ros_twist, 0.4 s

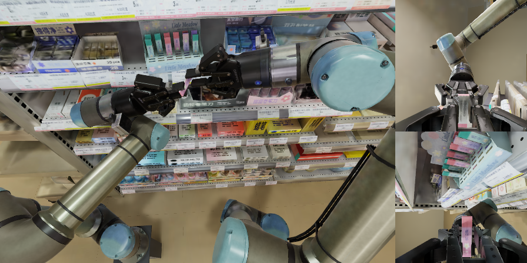R 268 -15 1315, 29 89 -35, -2 -36 -93, 25. L 246 18 1301, -12 -92 36, -3 -36 -93, 16. Camera -92 -3 1625, 56 -3 -83, -6 -100 -1

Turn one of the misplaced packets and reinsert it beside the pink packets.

right_twist: {linear: {x: 0.004, y: 0.017, z: -0.006}, angular: {x: 0.00, y: 0.00, z: 0.00}}
right_gripper: {position: 0.025}
left_twist: {linear: {x: 0.000, y: 0.000, z: 0.000}, angular: {x: 0.00, y: 0.00, z: 0.00}}
left_gripper: {position: 0.000}
